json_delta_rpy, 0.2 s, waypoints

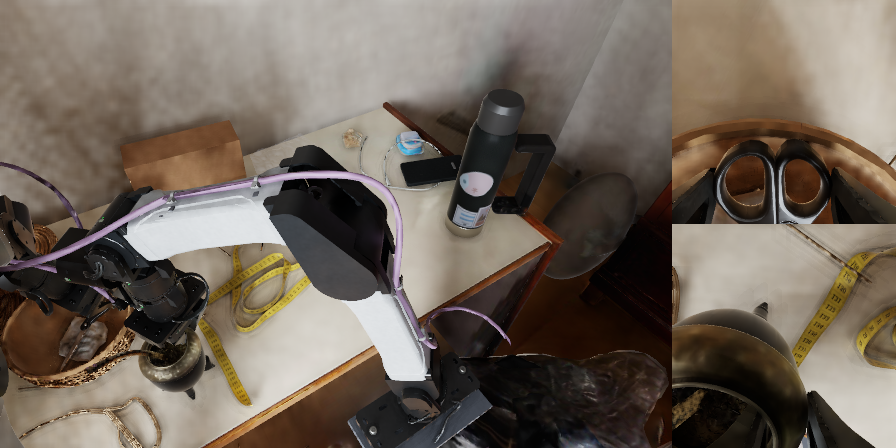R 253 44 119, 4 -3 -100, 52 -85 5, 19. L 426 145 81, 20 -36 -91, -85 -53 3, 58. Camera -137 16 712, 57 -36 -74, -52 -85 1

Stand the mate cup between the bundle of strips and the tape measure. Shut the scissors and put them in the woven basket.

{"right": {"position": {"x": 2.9, "y": 9.9, "z": -8.0}, "rotation": {"roll": 1.5, "pitch": -1.6, "yaw": 0.0}, "grip": 0.07}, "left": {"position": {"x": 2.6, "y": 1.2, "z": 11.0}, "rotation": {"roll": -1.0, "pitch": -1.5, "yaw": 0.0}, "grip": 0.52}}
